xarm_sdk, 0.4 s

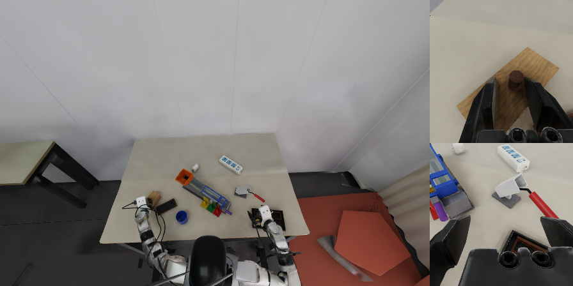R 290 -222 132, 79 38 -47, 43 -90 -1, 81. L 359 421 55, 82 22 -52, 27 -96 1, 31. Camera -47 -39 1093, 65 4 -76, 3 -100 -3
right.set_servo_cartesian([289.6, -222.4, 132.2, -179.3, -61.8, 24.9])
right.set_gripper_position(837)
left.set_servo_cartesian([359.2, 420.7, 54.6, 179.2, -58.6, 16.2])
left.set_gripper_position(319)

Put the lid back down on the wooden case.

right.set_servo_cartesian([289.5, -222.4, 132.0, -179.2, -61.8, 24.8])
right.set_gripper_position(836)
left.set_servo_cartesian([361.0, 419.6, 55.6, 179.3, -58.9, 15.8])
left.set_gripper_position(270)
